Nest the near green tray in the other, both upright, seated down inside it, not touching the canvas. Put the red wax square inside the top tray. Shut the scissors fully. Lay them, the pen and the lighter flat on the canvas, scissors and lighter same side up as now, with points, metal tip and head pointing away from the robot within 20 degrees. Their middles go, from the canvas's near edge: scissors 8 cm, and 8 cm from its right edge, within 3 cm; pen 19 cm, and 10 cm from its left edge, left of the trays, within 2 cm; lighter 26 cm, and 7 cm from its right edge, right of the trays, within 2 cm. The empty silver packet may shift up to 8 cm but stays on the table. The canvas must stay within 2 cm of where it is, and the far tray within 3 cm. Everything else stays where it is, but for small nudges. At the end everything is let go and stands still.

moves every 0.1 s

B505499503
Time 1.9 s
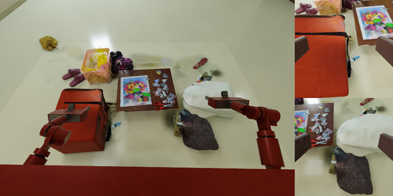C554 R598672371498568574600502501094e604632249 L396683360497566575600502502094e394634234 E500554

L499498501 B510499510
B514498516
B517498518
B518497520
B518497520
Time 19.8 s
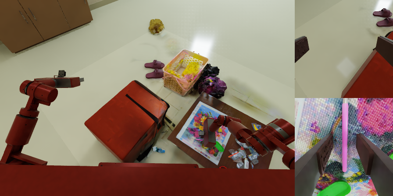C554 R592742334500600500520499598032e590616288 L395644387499566575600500501094e387626271 E500554

R500503500
hold
hold
hold
hold
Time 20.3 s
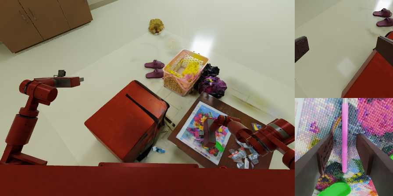C554 R592742334500600501520499598032e590615288 L395644387499566575600500501094e387626272 E500554

hold
hold
R500500500500500500469
R500500500500500500469
R500494500500500500486
R500488500500500500495
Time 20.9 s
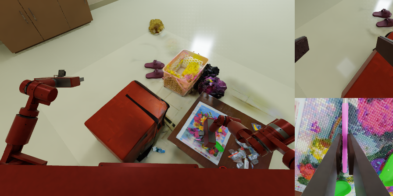C554 R592742334500600500520499598006e590615288 L395644388500566575600500501094e387626272 E500554

R500489503500506500495
R500494506500513500495
R501496507500514500495 L500503501
R500497508500514500495 L500504501
R500499509500516500495 L500503500
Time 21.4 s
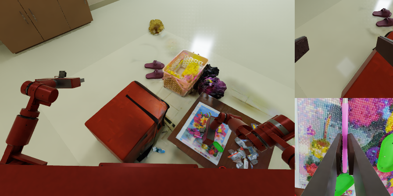C554 R594740336501600501542499591006e590613289 L395645385499566575600500502094e388626269 E500554

R500500509500518500495
R500501509500518500495
R500501510500518500495
R500501510500518500495
R500500510500518500495 L501497500
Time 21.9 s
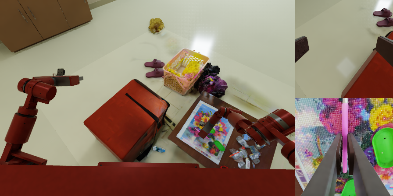C554 R593738341500600501572499569006e589613292 L396645386499566575600500501094e387629272 E500554

R501500508500518500495e503506503 L500496499
R501502508500518500495e499505505 L500497500
R502501508499518500495 L500496500
R500501510500518501495 L500498500
R499501510501518500495 L500497500
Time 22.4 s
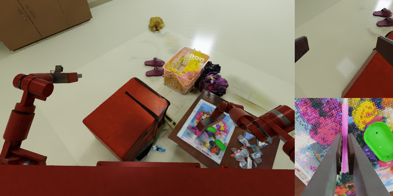C554 R595731343500600501591499540006e591609292 L396638382499566575600500502094e389626269 E500554

R502501507499518500495e503507502 L500496500
R501501509499518500495e501507505 L500496500
R501501509500518500495 L500496499
R500501509501517500495 L500497500
R501501509500518500495e491501510 L500495500
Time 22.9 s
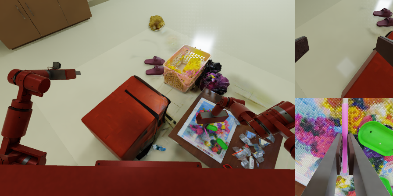C554 R593724349501600501600499505006e589604296 L394631387500566575600500500094e385622278 E500554

R500502509499518500495e490502511 L500496500
R499501510500518500495 L500497500
R501501510501518500495 L500496500
R501501508500516500495e503508503 L500494499
R501501505500510500495e504508500 L500495499
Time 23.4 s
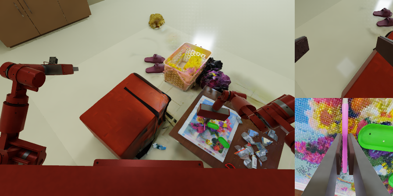C554 R598717356501600501596499473006e593600301 L398624388499566575600500501094e390619282 E500554

R501501505500509500495 L500496500
R501500506500512500495 L500495500
R499501506500511500495 L500496500
R501502504500508500495e504507502 L500496500
R500504504500506500495e507509498 L500498500
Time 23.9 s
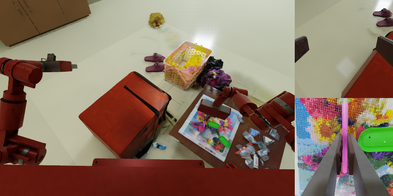C554 R597715354501600501590500456006e591600297 L397621384500566575600500501094e388618281 E500554

R500504503500505500495 L500496500
R501505502500505500495 L500497500
R501504502499504500495 L500497500
R500504502500504500495
R500503501 L500497500
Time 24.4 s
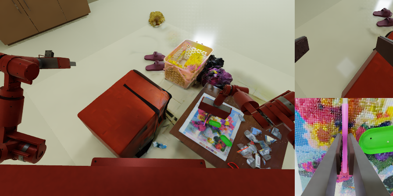C555 R597712355501600500586499449006e593599298 L397617383499566575600500501094e388616282 E500554

R500502502500502500495e506507498 L500496499
R500503502500504500495e506508497 L500496500
R500504502500504500495 L500498500
R500503502500504500495 L500498500
R500504502500504500495
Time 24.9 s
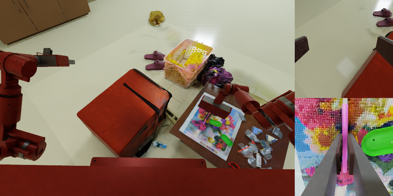C554 R596711359501600500583499444006e592599301 L395613385499566575600500502094e387614286 E500554

R500504502500504500495 L500498500
R500504502500504500495
L500497500
hold
L500498500
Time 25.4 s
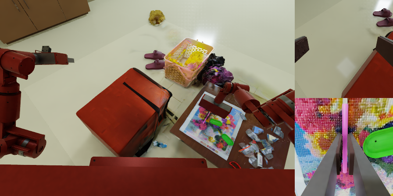C554 R595710361501600500580499439006e590598303 L394611388500566575600500501094e385613290 E500554

hold
hold
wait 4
R500500500500500500519
R500500500500500501519
R500500500500500501509
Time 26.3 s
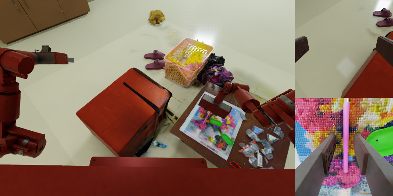C554 R594710361501600500579500439024e591598302 L394611388500566575600500501094e385613291 E500554

hold
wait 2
R499500500e502501499
R498498500e507504497
R498494500499499501500e514508495
R501491499e519509493
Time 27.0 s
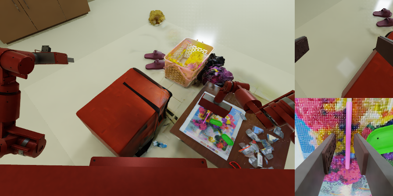C554 R593708361499600499580500440024e593599302 L394611388500566575600500501094e385613291 E500554

R503488500e526512490
R507486498e523510490
R512486498e520509490
R512488499501501499500e516507491
R508492499e511506494
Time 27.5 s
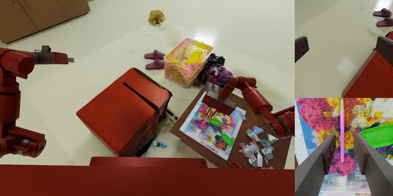C554 R596701361499600500580501440024e605604297 L394611388500566575600500501094e385613291 E500554

R504497499e504502498
hold
hold
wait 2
R503501500500498499500e502501499
R510501499502493499500e509504494
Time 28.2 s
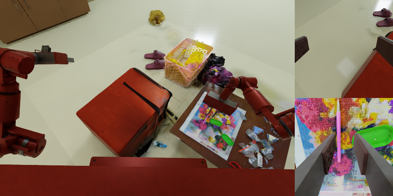C554 R598700360500600500580500440024e606605296 L394611388500566575600500501094e385613291 E500554

R517502497503486499500e521510487
R524503492503479499500e528510482
R528505484503474498500e535512475
R527505476503470497500e539512470
R524506466501467498500e541509466
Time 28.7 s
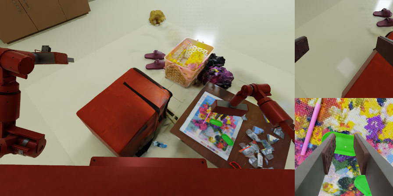C554 R609701354502600507598499480024e621610284 L394611388500566575600500501094e385613291 E500554

R521507457499466498500e540505465
R515508451498466498500e537502465
R512508448496469499500e533500467
R508507450495474500500e526498472
R505504460496480500500e520497478
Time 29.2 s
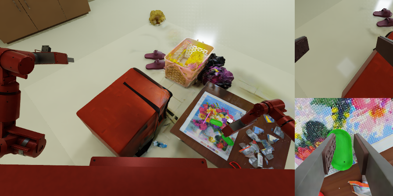C554 R616705327501600502590499543024e640611266 L394611388500566575600500501094e385613291 E500554

R502502476498488500500e512498487
R501501491499496500500e504500495
R500501498
hold
hold
hold
